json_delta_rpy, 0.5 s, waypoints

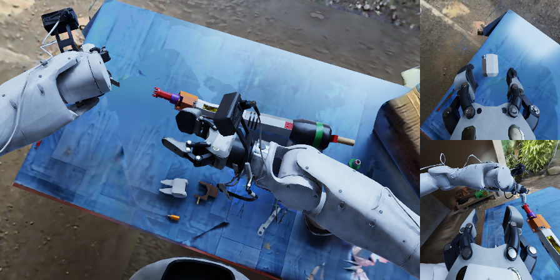R 425 87 277, 19 98 4, 90 -16 -40, 58. L 637 370 112, 61 36 -71, 51 -86 -1, 68. Camera 232 -15 857, 30 5 -95, 17 -98 0

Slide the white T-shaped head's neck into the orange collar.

{"right": {"position": {"x": 3.2, "y": 5.2, "z": -19.4}, "rotation": {"roll": 30.0, "pitch": 24.7, "yaw": -8.1}}, "left": {"position": {"x": -0.7, "y": 1.6, "z": 0.6}, "grip": 0.55}}
